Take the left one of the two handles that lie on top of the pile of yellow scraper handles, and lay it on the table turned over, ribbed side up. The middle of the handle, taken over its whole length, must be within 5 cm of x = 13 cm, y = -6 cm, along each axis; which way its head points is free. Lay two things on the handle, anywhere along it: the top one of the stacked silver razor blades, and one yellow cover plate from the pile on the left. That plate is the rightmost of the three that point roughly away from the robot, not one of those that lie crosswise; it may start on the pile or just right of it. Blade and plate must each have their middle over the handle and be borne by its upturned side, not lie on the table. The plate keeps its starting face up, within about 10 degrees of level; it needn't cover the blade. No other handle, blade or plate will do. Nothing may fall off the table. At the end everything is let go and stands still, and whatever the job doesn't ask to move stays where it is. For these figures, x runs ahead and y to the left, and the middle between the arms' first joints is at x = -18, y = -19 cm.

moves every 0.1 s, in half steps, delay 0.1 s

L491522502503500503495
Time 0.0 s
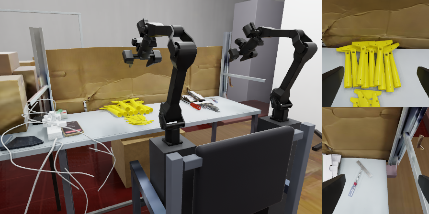C516 R618521597469565570591497542087 L475522530466566567590501544087

L482544505507500506495
L466578510511502511489
L458598511515502514492
L451616512517502515485
L449616511521502516494
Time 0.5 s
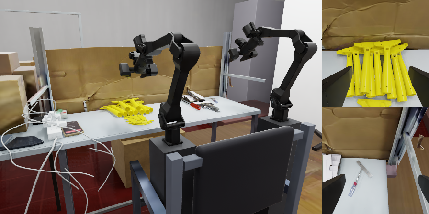C516 R618521597469565570591497542087 L468539532462558573590505543066

L451614512518502517485
L456608511516502517500
L464582509513502512490
L474558505510502509500
L489526503505502505500
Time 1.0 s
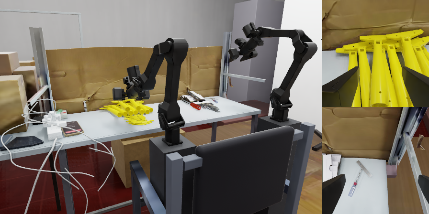C516 R618521597469565570591497542087 L458564535458542580590509543046

L496510501
hold
hold
hold
hold
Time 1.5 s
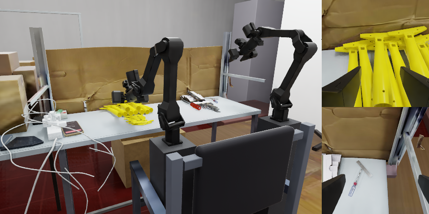C516 R618521597469565570591497542087 L457567535458540581590510542046

L496516507
L491530516
L490540520
L488538522
L491534516500500500496
L494530513
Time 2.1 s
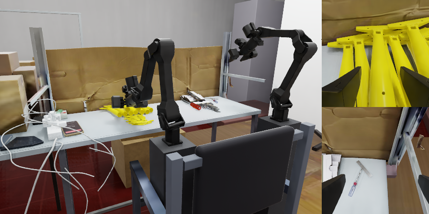C516 R618521597469565570591497542087 L455575539458540581590511541045

L498518508500500500485
L497506503500498500485
L500502500500500500485
L500500500500500500485
L499502498500500500492
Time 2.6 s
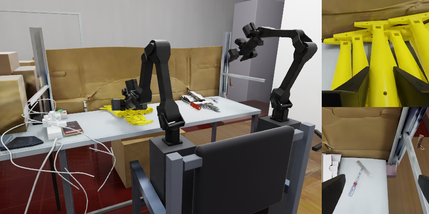C516 R618521597469565570591497542087 L454578540458540581590511542025

L500500500500500500486
L500502500500500500492
L500500500500500500492
L500498494500488500492
L497496487500478500490
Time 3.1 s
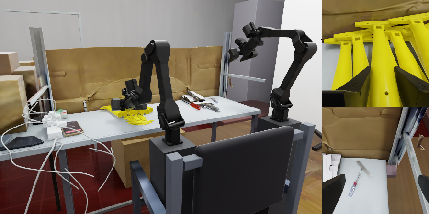C516 R618521597469565570591497542087 L454578540457540581590511542023

R481502487507492504500 L498496485501472498490
R462504473514484508500 L496492484502472499490
R430510452525472513493 L499466487502484501490
R411510437533464517493 L501442488500494500490
R396514424538456521495 L520416489499498489490
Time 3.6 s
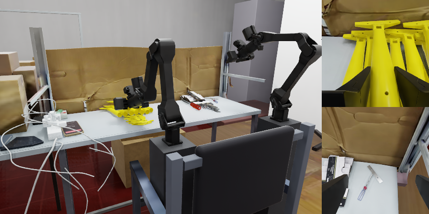C516 R608523590456554572584497554079 L454574536443540571580511559023

R393512421540456521500 L537402485497496481490
R391510419542454522493 L575404483495492457490
R391510419542454522500 L604414483492488438490
R393512419542454522493 L625422484490484423490
R392512417539454523500 L626426484490484421490
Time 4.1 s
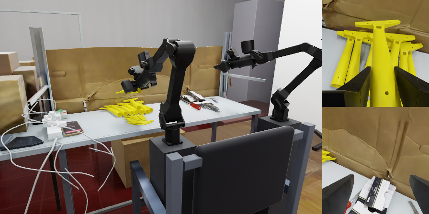C516 R581526570422518560559486580068 L471551533455561565576487564023

R394512417539456523492 L628426485490484421490
R392512415542454522500 L630428487488486420490
R392514415542454522492 L630426487488484420490
R394514416542454522500 L632426488488484420490
R401512421538458521493 L625428488490486423490
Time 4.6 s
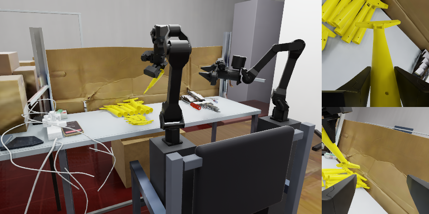C516 R551531547403484520525462589052 L506530529502585553538450578023

R408512427536460520500 L617434488491486427490
R432508444527470516495 L587450492494490447490
R452506462518480511500 L562464494496494462490
R478502482509490505500 L527484499496498482490
R493500494 L510494501498498493490
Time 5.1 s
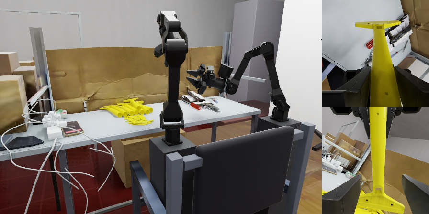C516 R536533535404472494510447584049 L525519528532581550509445583023

hold
hold
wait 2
R481496501
R466492503499500502500
R456490503497500503496
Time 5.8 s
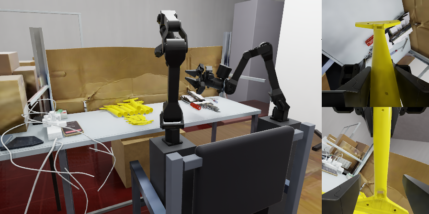C516 R534533535405471492509446584050 L526519528532581550508445583023

R454490502
R460488502499502502491
R468490497
R482496499500500500492
R492498500500500500485
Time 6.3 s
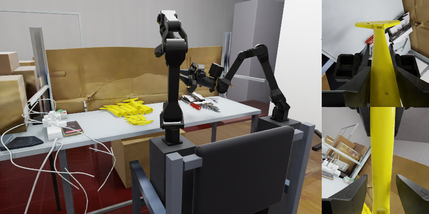C516 R524531535405470493510447584036 L526519528533581550508445583023

R498500501500500500485
R499500502500500500487
R498498499500500500492
R498498499500500500487
R499500502500500500488
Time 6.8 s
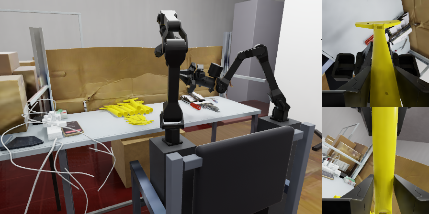C516 R524531535405470492510447584019 L526519528532580550508445583023

R499498502500500500492
R500500500500500500492
R500500500500500500492
hold
hold
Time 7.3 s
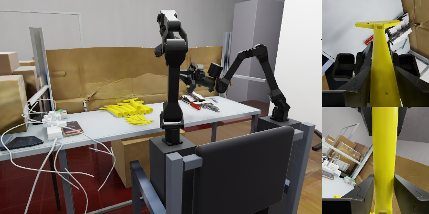C516 R524531535405470492510447584019 L526519528532580550508445583023

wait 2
L498500499500500500530
L498500499500500500530
L474506503499502502522
L450510509
L425538502494520515500
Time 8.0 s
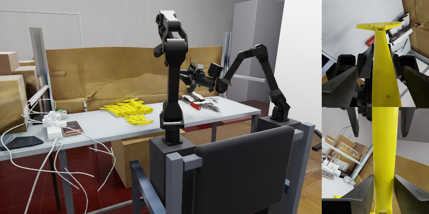C516 R524531535405470492510447584019 L523520528533581549509445583053

L413564491486538527500
R504512501496502484490 L410588482479554538494
R506526502494504469490 L413596478476560541494
R512544503489506447490 L413602477476564543495
R515558504487508432490 L411602476476564543500
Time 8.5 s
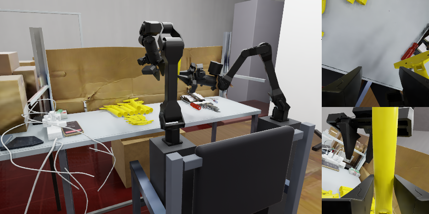C516 R525534536401484495504449586019 L502538525526593525553465577045

R520562503487508426490 L413604477476564543494
R520564503487508424490 L413606477476562543500
R519564505485508424490 L432608484480548534500
R520564503485508424490 L449610488486534523500
R522562504485508425490 L472586495493516511500
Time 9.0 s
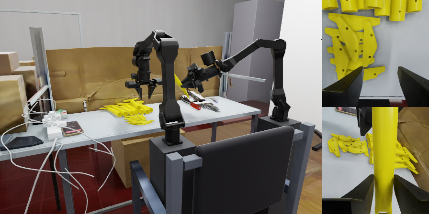C516 R530550537412547500481464591019 L483565519501600500590500544040

R524562504485508424490 L488562499498508506500
R522564502485508424490 L496530501
R522566504485508424490 L498512499
R504572499487506434490
R487578494490506445490
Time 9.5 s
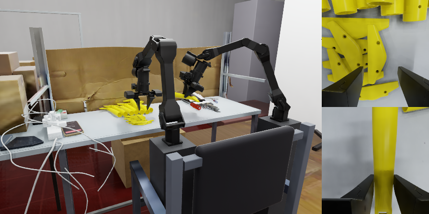C516 R535566537459591496472492596019 L481576519498600499592503538040

R465574491495504472490
R454568487499502489490
R465550493
R482536497
R492524498
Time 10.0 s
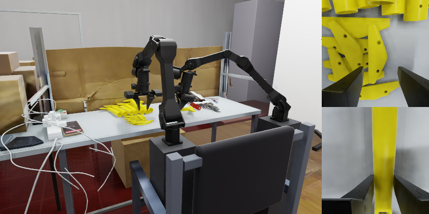C516 R528582535477597493473500596019 L481576519497600499592503538040

R498524501
R500516500
R500508500
hold
hold
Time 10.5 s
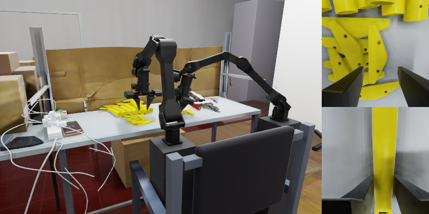C516 R528585535477597493474500596019 L481576519497600499592503538040

hold
R502502501500500500527 L499516502497500503500
R502498501500500500527 L498534499497500505500
R502488499500500500520 L498542501
R502480501 L498540501499502504500
R512454503 L498530499
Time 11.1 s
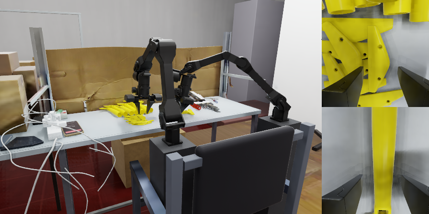C516 R528584535477597493474500596044 L481582519495600497592506538040

R521434506 L501522498
R543436518497522497500 L500516500
R562452531494546492500 L500516500
R583482545491570487496 L500510500
R594500550492584485500 L500506500
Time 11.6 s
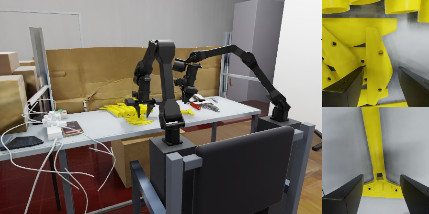C516 R537572540479598496494503600043 L481587519493600497593507537040

R599508554490590483495 L500502500498500499492
R598508551490590483500 L500502500498498499492
R597506553492590483494 L500502500500500500485
R598508551492590483500 L502502501501500498485
R596508551491578487500 L502502499501500498487
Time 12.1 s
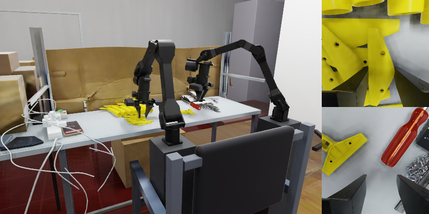C516 R561572553493600502566503575033 L480587519493600497592508537027

R597512549492568490500 L502504499499500498490
R577514537496538493500 L502504499498500499492
R555514527499516496500 L502502501498500499492
R526506511
R510502503
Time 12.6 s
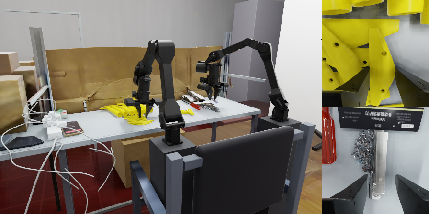C516 R580575562501600500590499543032 L480587519493600497592508537025

hold
hold
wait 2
R497518497 L500490500
R495536495 L501478498
R495538495 L502456501
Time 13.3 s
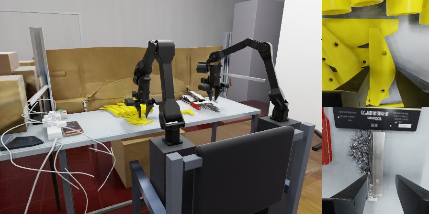C516 R580578562501600500590499543032 L480585519494600497593507537025

R498534499 L500436500
R500522500 L498440499
R501518498 L499452498
R498508499 L500474500
L500490500
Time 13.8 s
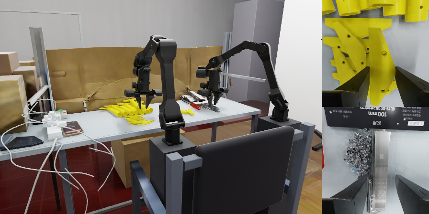C516 R580583562501600500590499543032 L481574519494600496593507537025

hold
hold
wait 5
R502500501500502500479
R500500500500502500479
R502500499500500500491
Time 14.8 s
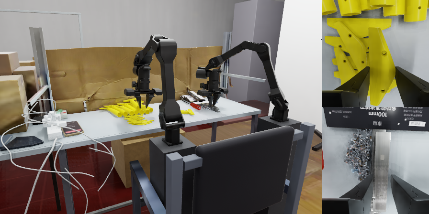C516 R579583562501600500590499543016 L481573519494600497593507537025

hold
hold
hold
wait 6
R498486501
R500474500
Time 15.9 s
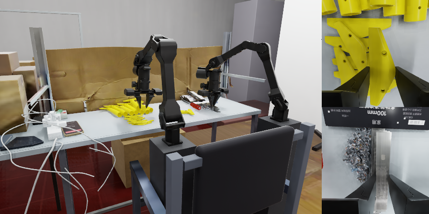C516 R580583562501600500590499543013 L481573519494600497593507537025

R483458485499508502500
R467452470499514504500
R437470448498526508500
R419492433497532510500
R412502427497534510500
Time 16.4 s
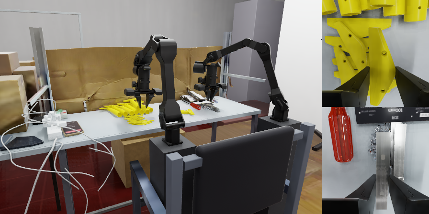C516 R571575555498600500595502532013 L481573519494600497593507537025

R417502432498534508500
R437502450498526506500
R454502463498518506500
R478500484499508502500
R491500495
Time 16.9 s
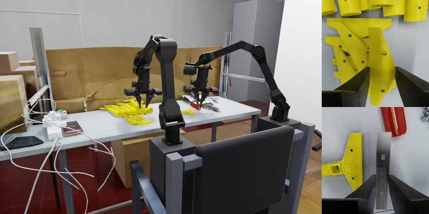C516 R555576541492600500599508510013 L481573519494600497593507537025

hold
hold
hold
hold
R476510498
R454520496
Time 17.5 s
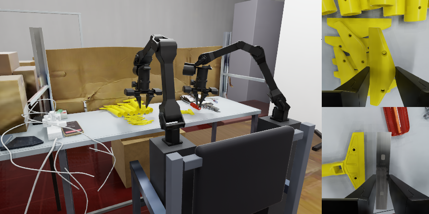C516 R554576541493600500599507509013 L481573519494600497593507537025

R454530496
R466536497
R482530499
R494520500
R500510500
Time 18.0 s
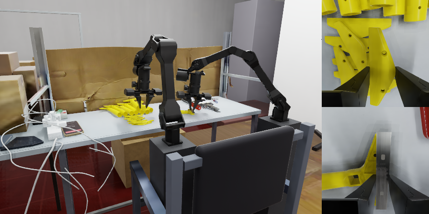C516 R546584540493600500599507509013 L481573519494600497593507537025

R502506501
hold
hold
R500500500500500500513
R501498498499500502513
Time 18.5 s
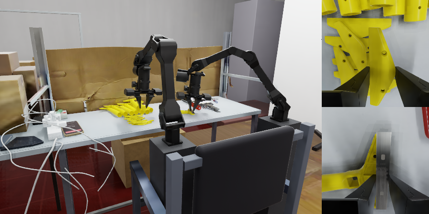C516 R546585540493600500599507509019 L481573519494600497593507537025

R504490499500500500507
R506480502
R520454503 L524498511500504500490
R531434506 L550500522500510500490
R563436521500496500500 L587500540502516501490
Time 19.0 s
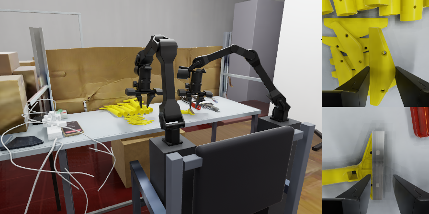C516 R549579541493600501599507509026 L484573520494600496593507535025

R589448532501490498500 L611498551502520501490
R612464545502484494500 L627498557500524500490
R623472552500482492500 L629498558499524502490
R626476555500480494500 L624498554499522502490
R626476555502480494500 L620498553502522501490
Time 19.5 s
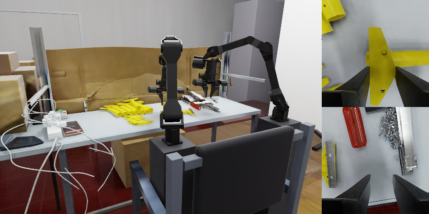C516 R576566553497600500598503521026 L515573534492600498599508515025

R619478551502482494500 L590500541502516501490
R613478549502482494500 L565500528500512500490
R587482538501486496500 L529500514
R563488527501490496500 L511500505
R528494510
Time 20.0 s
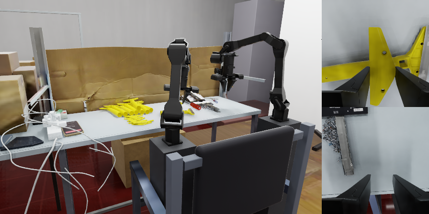C516 R600561563500600499594500534026 L529573540491600498599509506025

R510498503
hold
hold
hold
L522506502
L545512504
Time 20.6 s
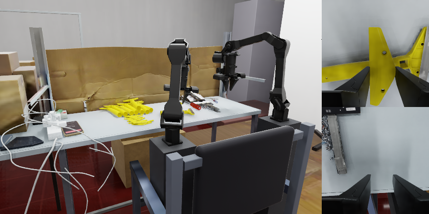C516 R602561563501600500594499535026 L530574540491600498599509506025

L569520504
L577524506
L555532504
L530534504501498498490
L508528502
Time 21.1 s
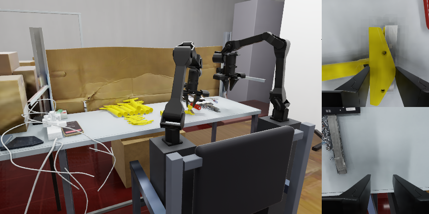C516 R602561563501600500594499535026 L544581541491600499599509506025

L504520499
L502510501
L500504500
hold
hold
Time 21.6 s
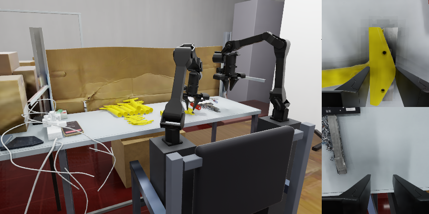C516 R602561564501600500594499535026 L544583541491600499599509507025

L500500500500500500514
L500498500500500500514
L500492500500500500510
L500486500
L500466500
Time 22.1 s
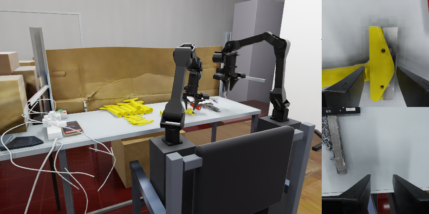C516 R602561564501600500594499535026 L544582541491600498599509507037

L500450500
L493430496502500501515
L488422492500500500515
L488432492500500500515
L489450493500500500506
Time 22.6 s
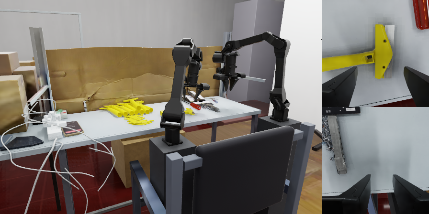C516 R602561564501600500594499535026 L543568541491600499599509507055

L495476497500500500505
L499492498
L500500500
hold
hold
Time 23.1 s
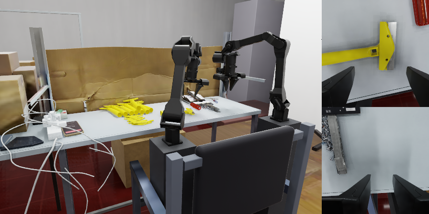C516 R602561564501600500594499535026 L542563540491600499599509507061

hold
hold
hold
hold
hold
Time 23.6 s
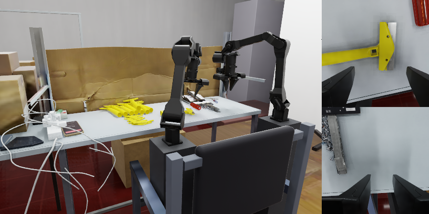C516 R602561564501600500594499535026 L542563540491600499599509507061

hold
hold
hold
hold
hold
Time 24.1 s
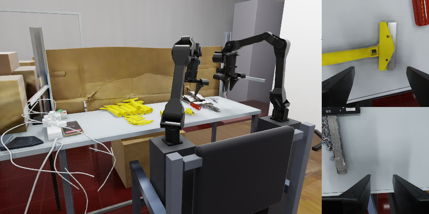C516 R602561564501600500594499535026 L542563540491600499599509507061

done
